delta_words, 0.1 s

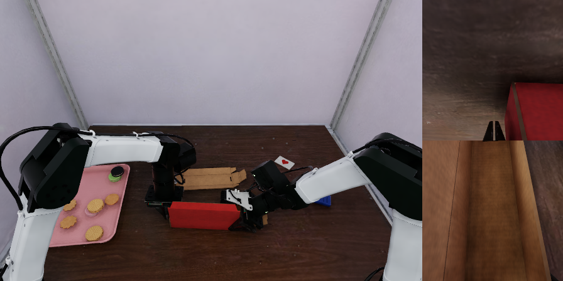R 65 651 407, -71 70 4, 5 0 100, 62. L -135 636 410, -3 98 -21, 100 2 -3, 2. Camera 665, 0 64 77, 100 0 0

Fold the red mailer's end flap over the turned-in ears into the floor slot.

R left 2 down 1 near 3 tipright 1 close 3 L left 7 up 10 away 8 ccw 1 tipright 13 open 10
